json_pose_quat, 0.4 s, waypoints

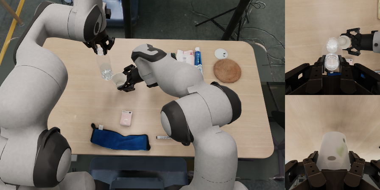R 543 112 82, -5 76 -64, -100 -6 1, 63. L 548 173 350, 0 0 -100, -6 -100 0, 25. Camera 13 -21 1142, 40 1 -92, 6 -100 1
{"right": {"position": [0.543, 0.112, 0.082], "rotation": [0.288, -0.658, 0.623, 0.310], "gripper": 0.063}, "left": {"position": [0.548, 0.173, 0.350], "rotation": [0.001, -1.000, 0.029, 0.002], "gripper": 0.025}}

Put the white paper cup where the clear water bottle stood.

{"right": {"position": [0.547, 0.153, 0.075], "rotation": [0.289, -0.657, 0.624, 0.309], "gripper": 0.064}, "left": {"position": [0.548, 0.173, 0.351], "gripper": 0.000}}
